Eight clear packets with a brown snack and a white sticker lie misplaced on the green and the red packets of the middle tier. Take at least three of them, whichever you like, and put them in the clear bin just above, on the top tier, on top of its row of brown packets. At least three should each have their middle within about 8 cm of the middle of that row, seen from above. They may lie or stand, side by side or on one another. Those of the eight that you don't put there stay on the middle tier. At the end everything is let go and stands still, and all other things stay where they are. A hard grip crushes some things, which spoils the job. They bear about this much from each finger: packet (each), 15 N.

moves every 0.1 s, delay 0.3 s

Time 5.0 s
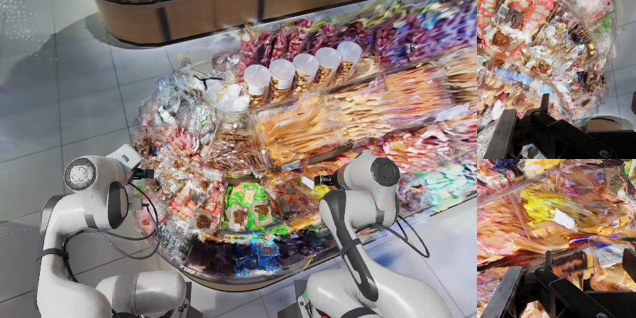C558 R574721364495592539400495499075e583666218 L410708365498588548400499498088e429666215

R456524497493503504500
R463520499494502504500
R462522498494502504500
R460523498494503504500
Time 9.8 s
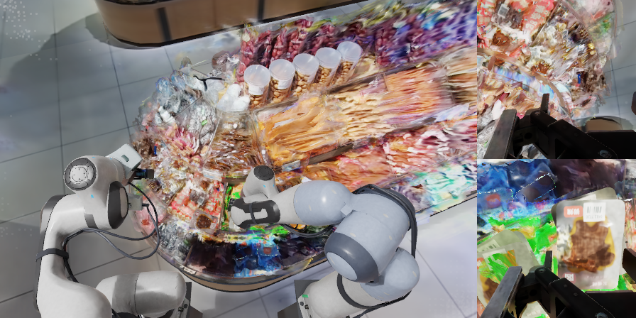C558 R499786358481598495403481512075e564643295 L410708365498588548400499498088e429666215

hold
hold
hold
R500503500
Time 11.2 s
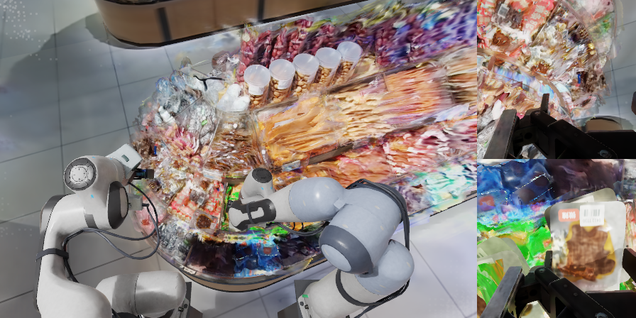C558 R497791358480598495403480514075e562645299 L410708365498588548400499498088e429666215

hold
hold
R500500500500500500490
R500500500500500500490
R500500500500500500491
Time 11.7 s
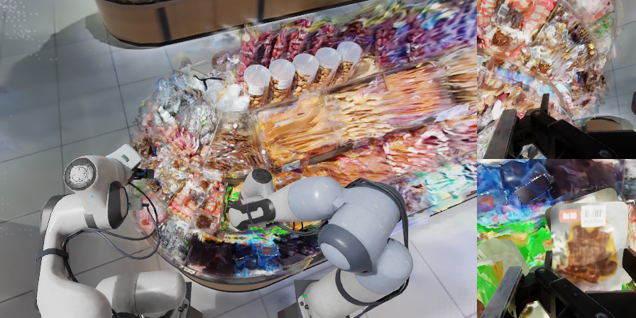C558 R497791358480598495403481514075e562645300 L410708365498588548400499498088e429666215

hold
hold
hold
R500494500
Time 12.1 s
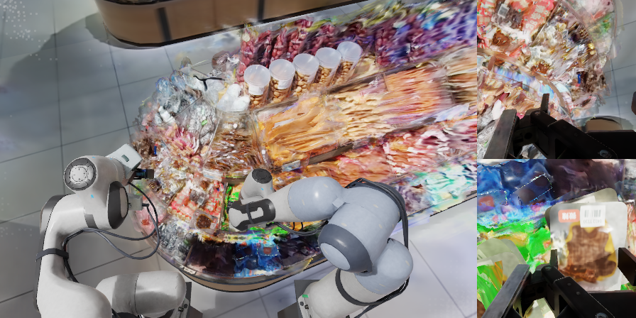C558 R497791358480598495403480514066e562645299 L410708365498588548400499498088e429666215

R500487500
R500473500
R501460499
R503444496
R506433494
R509439494
R512449494
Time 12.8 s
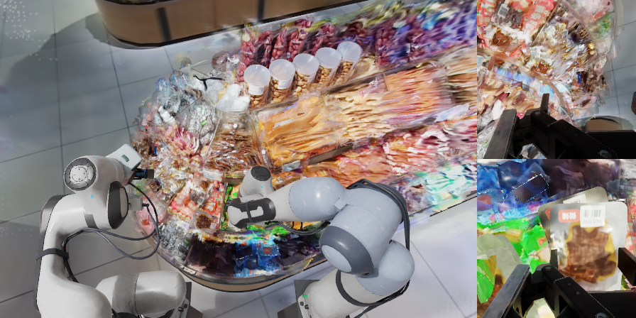C558 R496787358479598494403480513066e563644297 L410708365498588548400499498088e429666215

R513467495
R513482496499503498500
R513492497499503498500
R513496497499503498500
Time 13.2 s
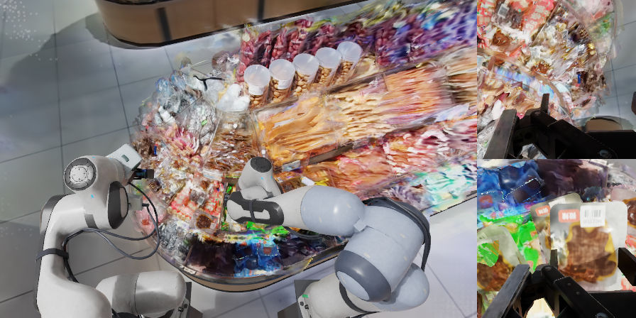C558 R494772358478597495403479511066e567641286 L410708365498588548400499498088e429666215

R512496498499503498500
R512496498499503498500
R511496498
R509495498
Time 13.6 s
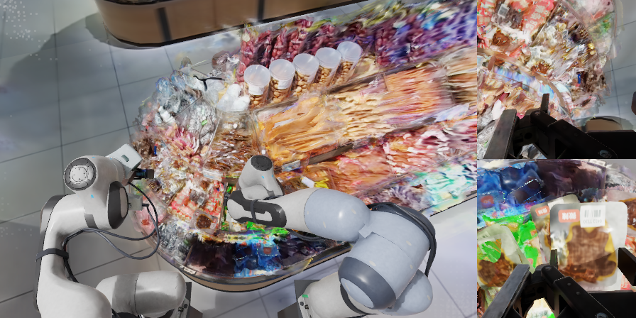C558 R494770357478597495403479511066e568641283 L410708365498588548400499498088e429666215

R507496499
R505497499
R503499500
hold
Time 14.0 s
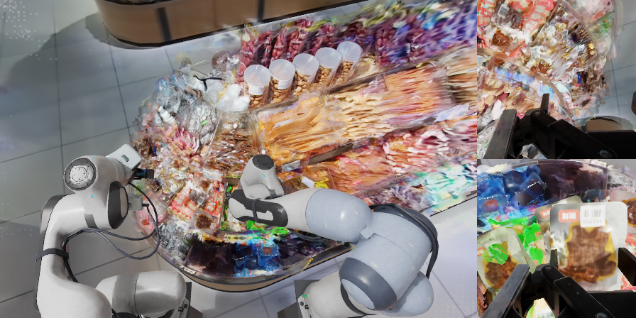C558 R496769357479598494403480514066e569641282 L410708365498588548400499498088e429666215

hold
R500502501
R500502502
R499502501
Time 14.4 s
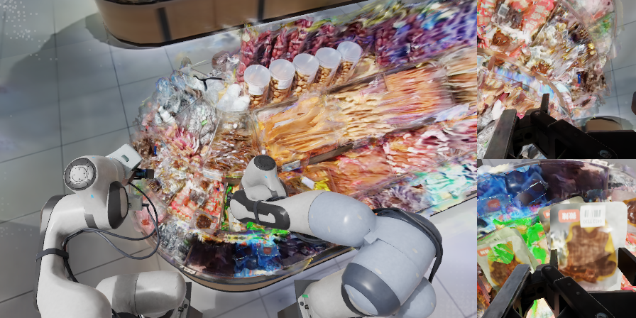C558 R497768356479598494403480514066e570641280 L410708365498588548400499498088e429666215

R499501501
R498501501
R498501501
R498501501
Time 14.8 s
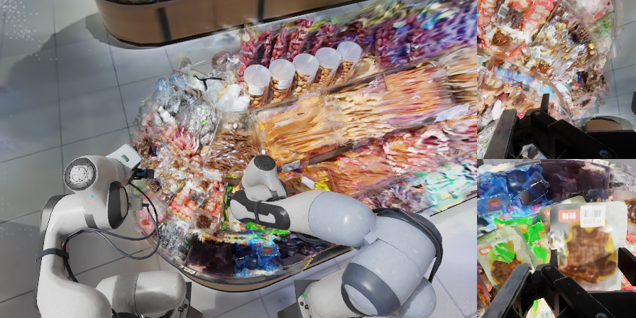C558 R498768356480598495403481514066e570641280 L410708365498588548400499498088e429666215

R498501501
R498493500
R498485500501500500500
R498465499503500499500
R499446498504500498500
R500427497506500497500
R501416496507500497500
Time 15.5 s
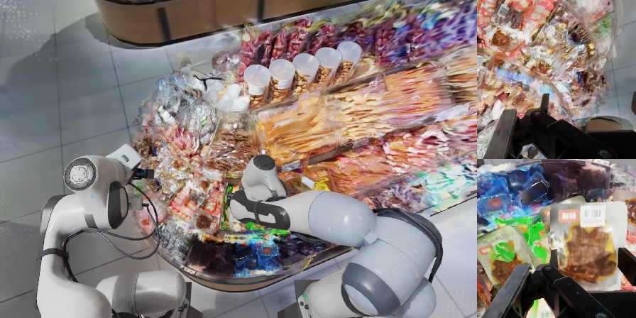C558 R498768356480598495403481513066e570641279 L410708365498588548400499498088e429666215

R501414504509501496500
R501417512510501496500
R499436525509501496500
R497454535508500496500
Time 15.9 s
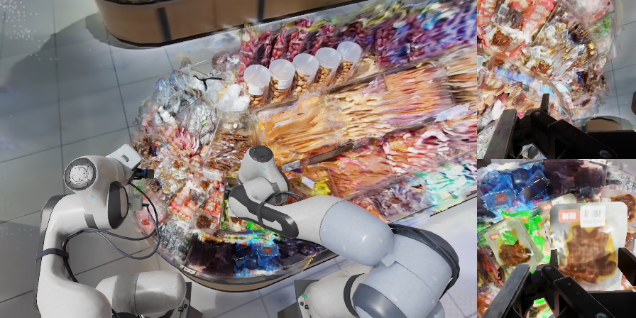C558 R497750357484599499402484513066e574641269 L410708365498588548400499498088e429666215

R494470542506500496500
R492484547504499497500
R487493551503499497500
R485499549502499498500
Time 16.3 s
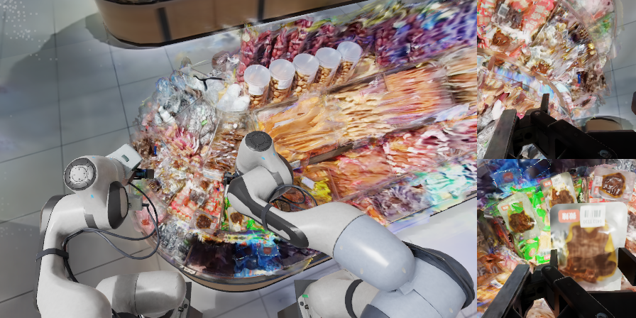C558 R499730363490599510401489512066e575642262 L410708365498588548400499498088e429666215

R483502551502499498500
R482503553503499499500
R482502546
R482502547503499500500
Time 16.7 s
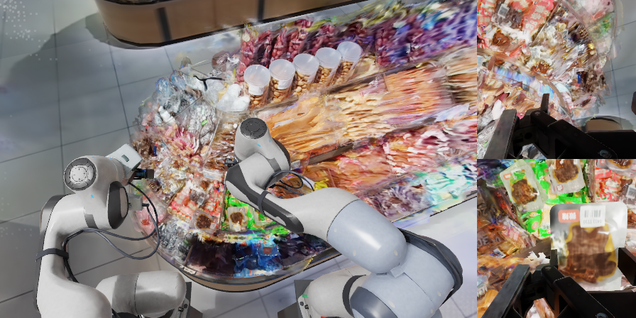C558 R500727376495599516401493512066e572641269 L410708365498588548400499498088e429666215

R482503548503499499500
R483502537
R482508536502499501500
R483512536502499501500
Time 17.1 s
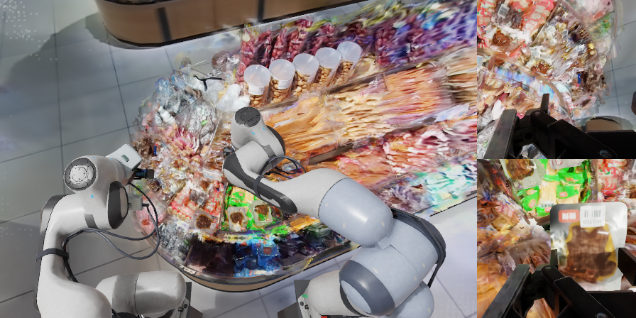C558 R500727389499598519401496512066e569641280 L410708365498588548400499498088e429666215

R485518534
R485524531501499501500
R486526524
R486527519
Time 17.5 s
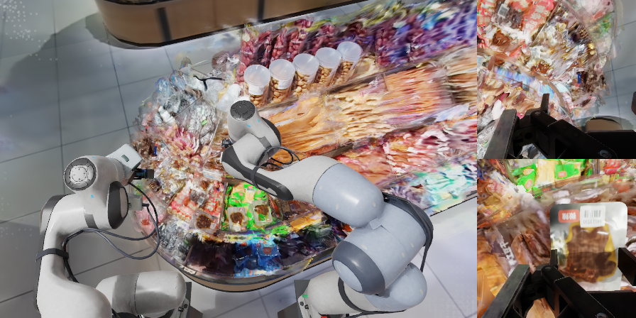C558 R499729399501598522401498513066e567642289 L410708365498588548400499498088e429666215

R487523514
R488519511
R489513509
R490510508
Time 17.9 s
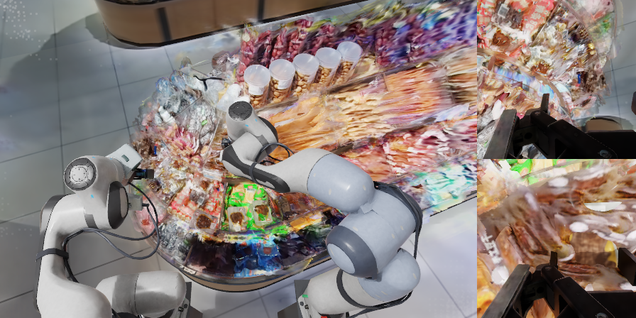C558 R498736404502597522401499513066e566643296 L410708365498588548400499498088e429666215

R491506507
R491504506
R491503505501498502510
R491503505501498502510
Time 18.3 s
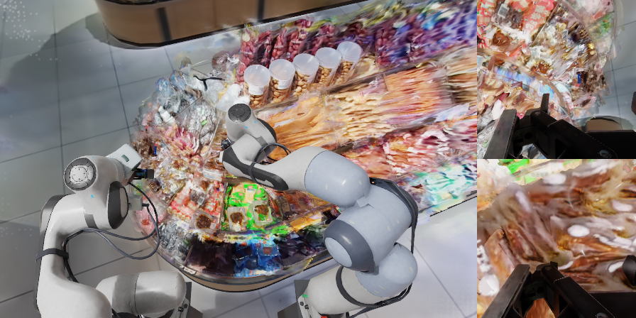C558 R498740406502598522401499513066e566644299 L410708365498588548400499498088e429666215

R491504505501499502509
R493504504
R494497501
R496489498
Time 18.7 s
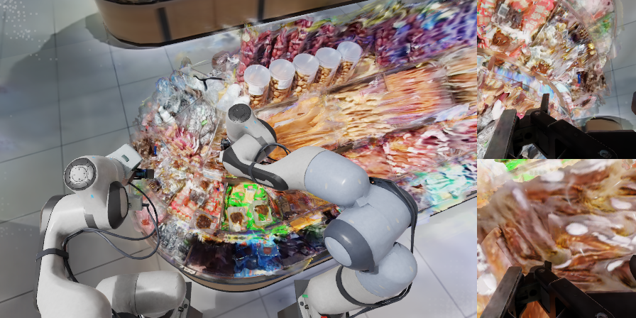C558 R497740406501597523401498513076e566644299 L410708365498588548400499498088e429666215

R497472493
R498460488
R500457483
R502458480
